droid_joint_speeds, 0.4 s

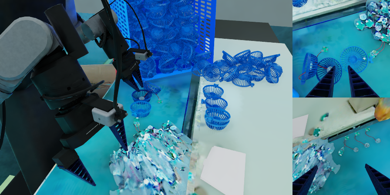R joints -17 -41 2 -138 -29 109 -37, 366 -297 198, 52 -13 -85, -35 -94 -7, 103. L joints 2 22 -25 -140 -1 93 70, 308 173 101, 54 -2 -84, -20 -97 -10, 30. Camera 523 -622 599, -19 81 -55, 97 23 0

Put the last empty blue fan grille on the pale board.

[0.00, 0.00, 0.00, 0.00, 0.00, 0.00, 0.00, 0.00, -0.06, -0.15, -0.76, 0.22, -0.64, 0.01, 0.04, 0.71]
